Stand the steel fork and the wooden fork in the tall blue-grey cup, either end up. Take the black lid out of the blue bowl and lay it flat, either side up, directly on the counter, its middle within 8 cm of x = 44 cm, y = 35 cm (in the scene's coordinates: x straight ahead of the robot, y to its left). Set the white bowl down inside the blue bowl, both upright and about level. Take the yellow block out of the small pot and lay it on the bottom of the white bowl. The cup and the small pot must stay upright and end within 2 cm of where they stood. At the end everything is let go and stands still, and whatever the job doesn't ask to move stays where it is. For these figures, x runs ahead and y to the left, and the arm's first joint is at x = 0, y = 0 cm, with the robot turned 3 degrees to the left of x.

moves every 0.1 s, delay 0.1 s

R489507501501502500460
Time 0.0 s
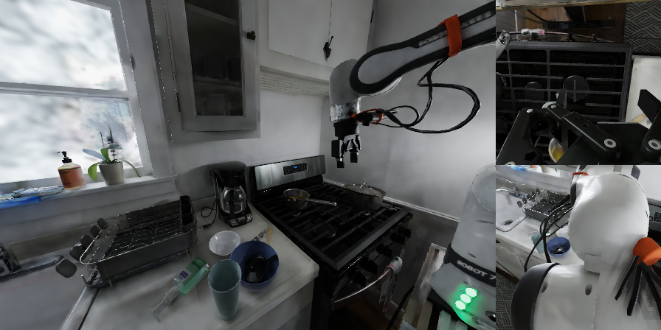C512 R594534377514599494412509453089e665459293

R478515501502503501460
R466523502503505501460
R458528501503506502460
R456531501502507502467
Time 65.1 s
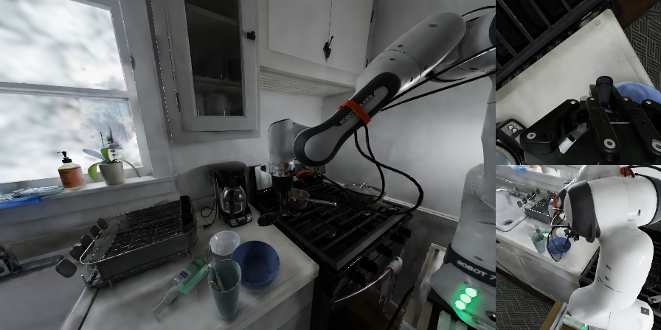C512 R532579369508600502485503401020e627456334

R515527513500511509490
R510529510500512509490
R504533508500512509490
R503541509500513509490
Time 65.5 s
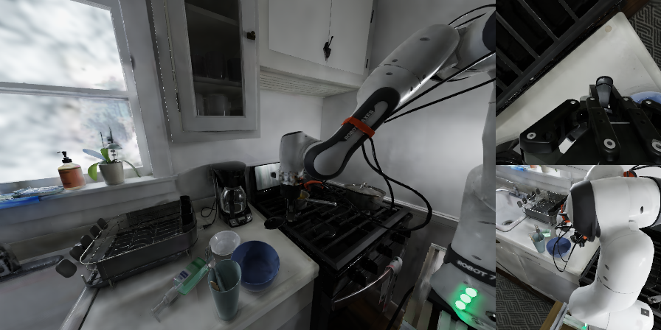C512 R539589374502600502476503403020e628456335

R501535507500510507490
R499539508501509507490
R497542508501509507490
R496544507501509507490
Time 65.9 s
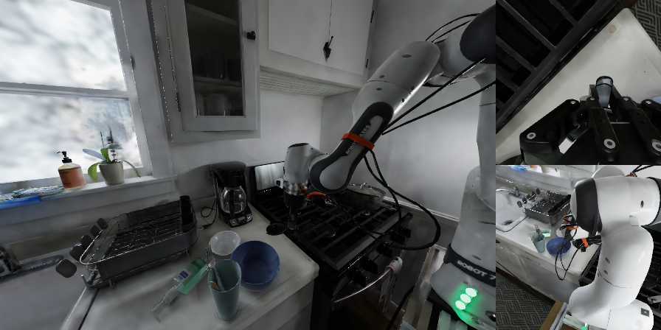C512 R542599375498600502468502405020e625457339

R496539505500508506490
R495534503500508505490
R493528502500507505490
R492524502501506505490
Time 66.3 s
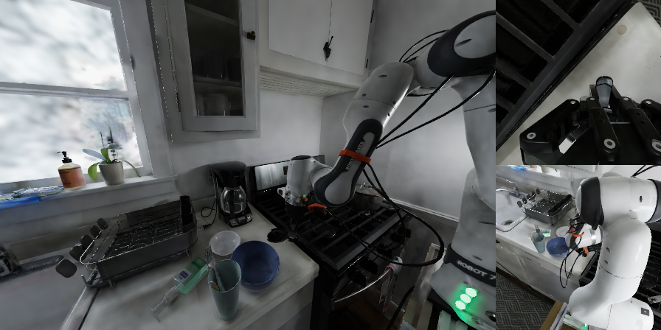C512 R543611377495600503462501407020e620462346

R492520502501505505490
R492517502501505505490
R492514503500504505490
R492513503500504504490
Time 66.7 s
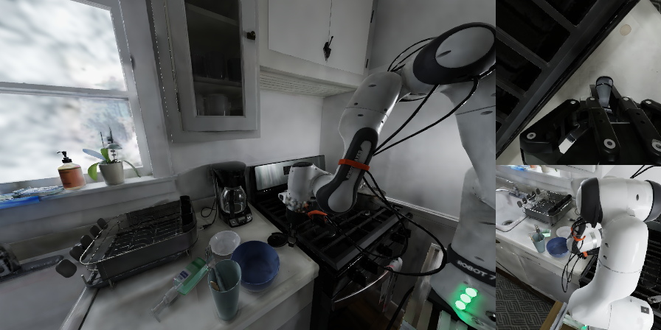C512 R543616376494600504460501408020e616464349

R493513503500503504490
R492513503501503504490
R491511503501503504490
R491509503500503503490
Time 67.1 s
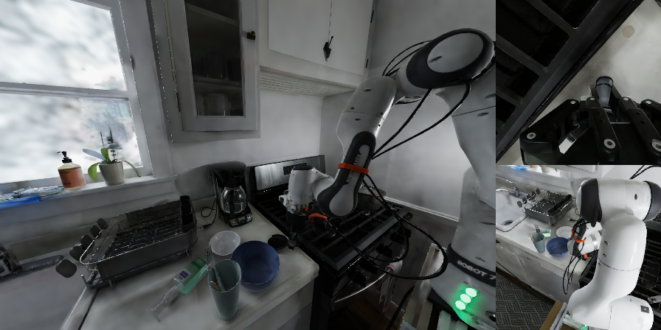C512 R543619376493600504459501409020e614465350

R491506504500503503490
R491504505500503504490
R491503505500503504490
R492503504500503504490
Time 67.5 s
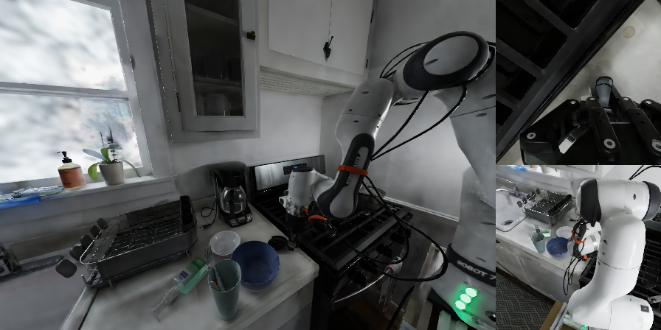C512 R543620376494600504459501409020e613466351

R492503504500503503490
R494503504500502503490
R495502503
R497501501
